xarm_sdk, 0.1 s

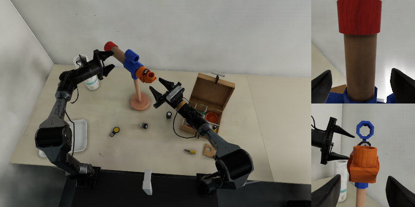R 368 -21 354, 64 76 14, 76 -65 2, 56. L 487 208 365, 75 -63 -20, 16 -12 98, 73. Camera -97 -41 1021, 48 2 -88, 6 -100 1
right.set_servo_cartesian([367.8, -21.2, 353.6, 9.0, -81.8, -139.2])
right.set_gripper_position(473)
left.set_servo_cartesian([487.3, 207.6, 365.0, 101.8, 0.6, 50.1])
left.set_gripper_position(622)

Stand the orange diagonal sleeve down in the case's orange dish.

right.set_servo_cartesian([388.9, 2.8, 358.6, 3.3, -82.1, -133.4])
right.set_gripper_position(480)
left.set_servo_cartesian([509.0, 187.4, 359.9, 101.8, 0.6, 49.7])
left.set_gripper_position(632)
